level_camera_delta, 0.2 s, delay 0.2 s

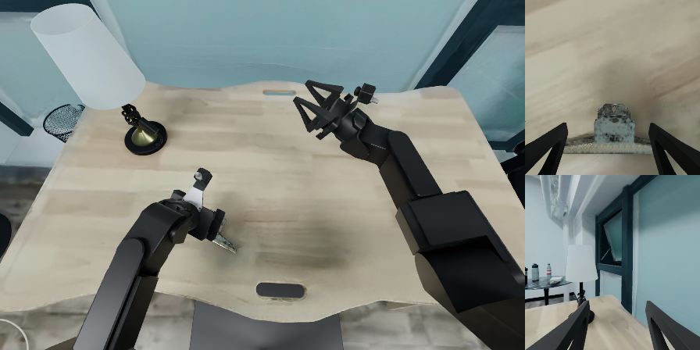R 94 355 398, -80 -37 47, 51 0 86, 56. L -132 544 201, 23 86 46, 90 0 -44, 80. Base. Camera 625, 1 87 48, 100 -1 0

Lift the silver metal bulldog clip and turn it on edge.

R500500500500500500502 L505539498499500500499 B500500500
